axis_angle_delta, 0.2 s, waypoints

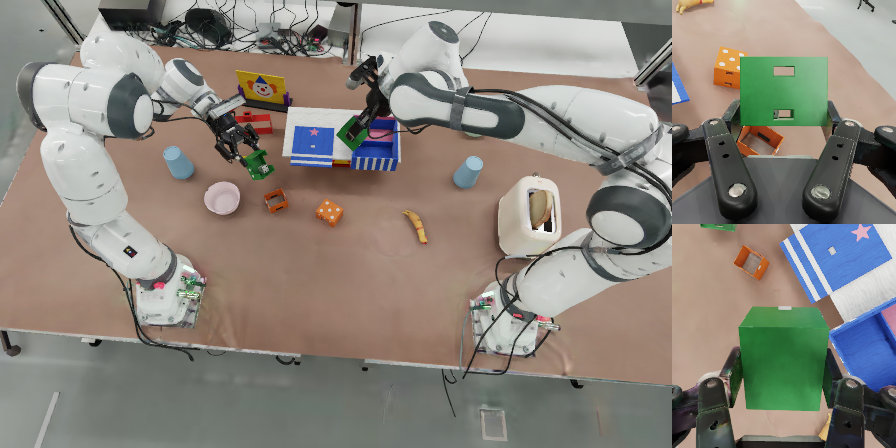R 351 -21 361, -2 43 -90, 87 -44 -23, 54. L 337 288 201, -59 -69 -41, -81 51 30, 60. Camera -292 -4 1190, 40 2 -92, 8 -100 2

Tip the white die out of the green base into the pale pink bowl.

right position: 0.0 0.0 0.0; gripper: 1.4
left position: 0.1 3.5 -0.3; rotation: 0.87 -0.50 -0.02 5.7; gripper: 2.0
